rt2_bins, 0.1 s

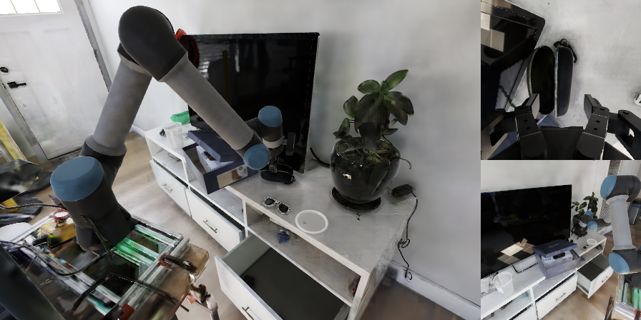R 574 -323 131, 40 9 -91, -89 -20 -41, 56. Camera -222 -631 678, 73 44 -52, 47 -88 -8

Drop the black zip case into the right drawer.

0 128 128 128 128 128 128 87
